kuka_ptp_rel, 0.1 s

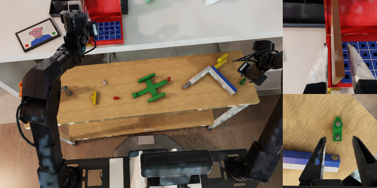R joints -16 136 -77 20 -8 30, 401 -471 -131, 18 -19 -97, -73 -68 -1, 41. L joints -12 129 -89 -13 13 -7, 573 240 104, 92 3 -38, 3 -100 0, 28. Camera 6 55 705, 38 -3 -93, -6 -100 0

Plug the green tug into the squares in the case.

R: GRIP(41.5)
L: PTP_REL {A1 -0.04, A2 -0.33, A3 -0.03, A4 0.23, A5 0.04, A6 -0.01}
L: GRIP(28.4)
